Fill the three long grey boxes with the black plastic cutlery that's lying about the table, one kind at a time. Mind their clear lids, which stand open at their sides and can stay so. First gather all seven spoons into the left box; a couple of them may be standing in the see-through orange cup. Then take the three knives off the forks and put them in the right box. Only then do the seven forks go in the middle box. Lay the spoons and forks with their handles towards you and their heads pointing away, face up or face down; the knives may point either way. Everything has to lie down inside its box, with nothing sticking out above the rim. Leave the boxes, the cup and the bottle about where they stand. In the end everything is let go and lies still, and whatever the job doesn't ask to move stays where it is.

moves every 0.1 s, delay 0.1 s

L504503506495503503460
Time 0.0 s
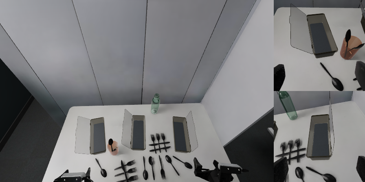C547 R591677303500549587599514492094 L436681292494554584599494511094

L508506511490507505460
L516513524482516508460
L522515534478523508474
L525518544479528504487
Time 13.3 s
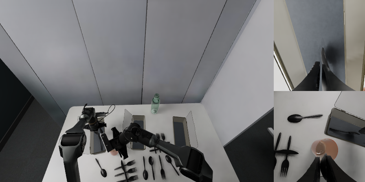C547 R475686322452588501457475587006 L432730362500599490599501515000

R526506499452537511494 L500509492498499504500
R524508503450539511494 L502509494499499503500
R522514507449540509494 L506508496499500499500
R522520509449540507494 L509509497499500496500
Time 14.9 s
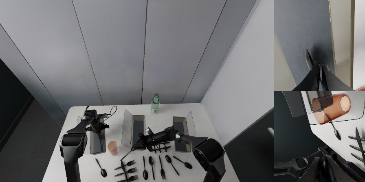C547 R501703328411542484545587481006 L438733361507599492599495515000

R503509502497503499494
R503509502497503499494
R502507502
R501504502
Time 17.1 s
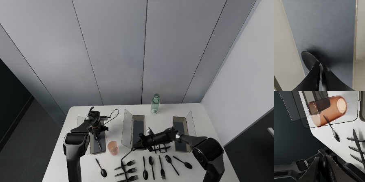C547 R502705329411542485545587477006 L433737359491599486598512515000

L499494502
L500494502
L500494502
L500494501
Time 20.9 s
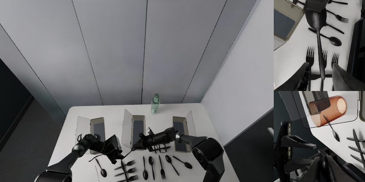C547 R502705329411542485545587477006 L486709318569572498539460417029

L513514500
L506508500
L502503500
L501502499
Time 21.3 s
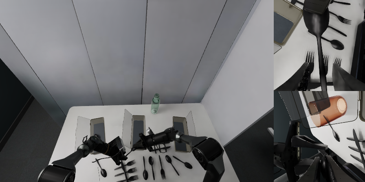C547 R502705329411542485545587477006 L490712318569572498540460418029

L500502499500501500471
L500502499500501500471
L500502499500500500484
L500502500500500500494
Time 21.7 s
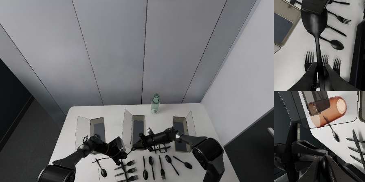C547 R502705329411543486545586477006 L490713318570572498539460417007

L499501500500500500494
L499501500500500500494
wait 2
R500499499500499500516
R500499499500499500516
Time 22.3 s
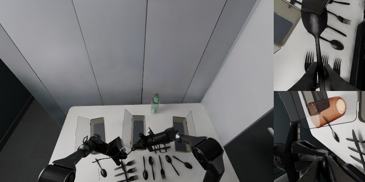C547 R502705329411543486545586477008 L490713318570572498539460417007

R509495502500499500517
R518490504500499500507
R528491503501497497500
R533493500503496493500
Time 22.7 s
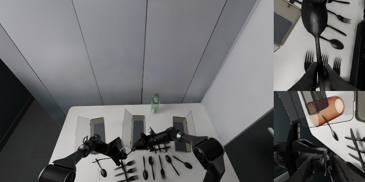C547 R505704330411543484546586477026 L490713318570572498539460417007

R542506491506490484500
R549518485508486476500
R561530479510480466500 L489499495499503504494
R569536477510477461500 L477499489497506508494
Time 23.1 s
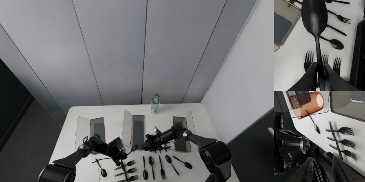C547 R519707326423559477562577488026 L490713318569572497539460417007

R575538478511475457500 L454497484495507517494
R578537480511473456500 L436495481493507524494
R577534481509472456500 L428493491494500530494
R576532481506472457500 L428491500495493533494
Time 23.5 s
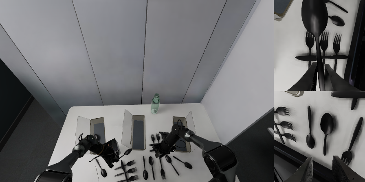C547 R542719319465588468589542518026 L475713313554583489541463417007

R564528484504477464500 L435487519498481533494
R552525488503482471500 L441485533500473532494
R533525493502489482500 L448487554501460528494
R519527497502494490500 L452490568502450525494
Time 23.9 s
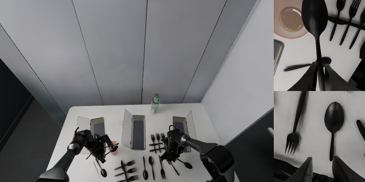C547 R562727314508594468590507543026 L455710319524597493567479429007

R508519501502497496500 L457504577501442521494
R502511502502499498500 L460514582501438519494
R501505503 L463525580503441518494
R501504503 L465530577506445518494
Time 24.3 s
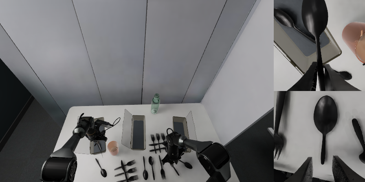C547 R565732313515594469589501546026 L441712342501600498598498482007

R501504503 L471526561508458516494
R500503503 L477520547508469514494
R500503502 L486509528506483509494
L493502516505492505494
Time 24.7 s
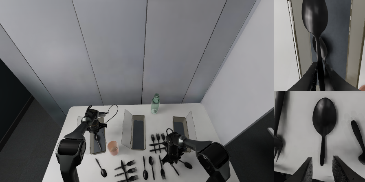C547 R565733313515594470589501547026 L432722359484599498595516528007

L498498509504498502494
L500496507503500501494
L500497506
L500497506
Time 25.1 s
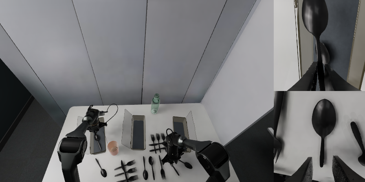C547 R565733313516594470588500547026 L431723360482598499593517532007

L500497505
L499498504
L500499502
hold
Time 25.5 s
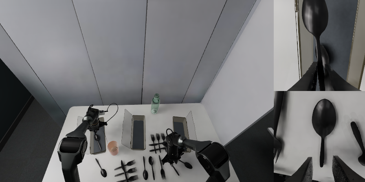C547 R565733313516594470588500547026 L431722362481598500593518532007

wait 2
L500508500
L500517501
L499531500
L499541498
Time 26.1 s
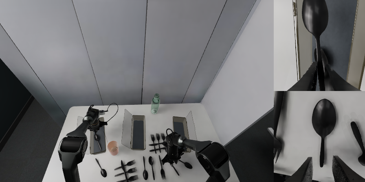C547 R565733313516594470588500547026 L431724363481598502593517532007

R501510499 L500538496
R502521497501501500500 L500530496
R502524497 L500517496
R501522497 L500509497
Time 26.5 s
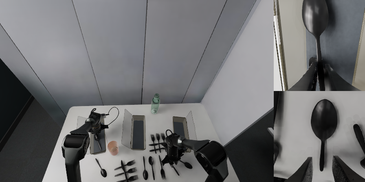C547 R566737312516594470589500546026 L431735363481598501593517532007

R500515499 L500504496499500500516
R500509500 L500503496499500500516
R500504501 L499503495499500500512
L499503495
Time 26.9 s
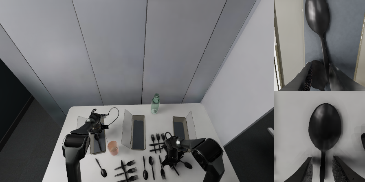C547 R566742312516594471589500546026 L431736363481598502593517532021

L499502496
L500501498
hold
hold
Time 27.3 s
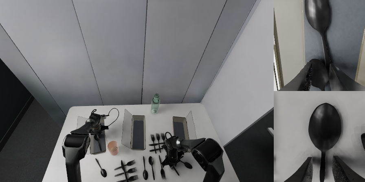C547 R566742312516594471589500546026 L431737362481598501593517532021

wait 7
R499501501500500501473
R499500501500500501473
R499498501500501501487
R499496500
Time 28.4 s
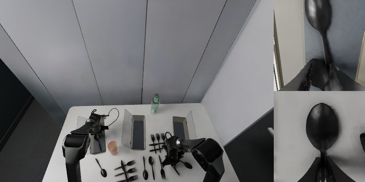C547 R567741312516594471589499546005 L431737362481598501593517532021

R499497500
R498497500
R498497500
R499497500
R499497500
R499497500
R499497500
R499497500
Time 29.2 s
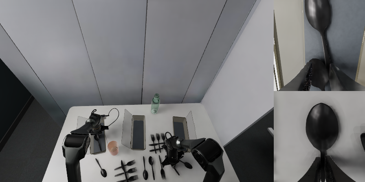C547 R566741312516594471589500546005 L431737362481598501593517532021

R500498500
hold
hold
hold
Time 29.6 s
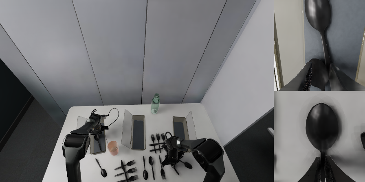C547 R566741312515594471589500546005 L431737362481598501593517532021

hold
hold
R498488503 L500492500
R497476505500501500496 L500484500
R492471509502508501496 L507470499501502501500
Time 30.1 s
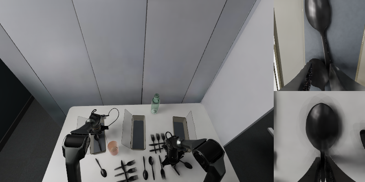C547 R566739312515594470589500546005 L431736362481598501593517532021

R489471512504515501496 L513459499502504501500
R480479518506531502496 L531449495506510501500
R473485522507544503496 L545444492509515501500
R461490528506557505496 L558444484512520501509
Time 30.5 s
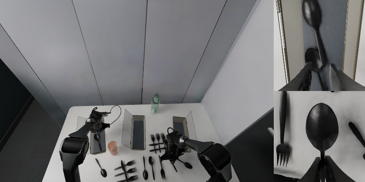C547 R562731316508596472596500528005 L437724362481598508595516528021

R451492532505564507496 L562448477512522501509
R443491534502566508496 L563452471514523500505
R440492533499566508496 L563453468515524498500
R450492524496553507496 L564459467516526496500
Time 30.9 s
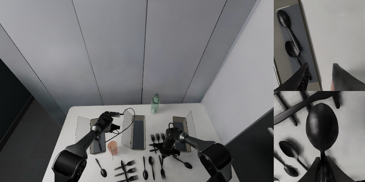C547 R547727324485597478592505461005 L458706356485595527599515504029

R460493516495541507496 L565464468516527494500
R476496509496523504496 L565479469513526494500
R487500506498511502496 L565490469510526494500
R494503505500504501496 L567508467506526494500
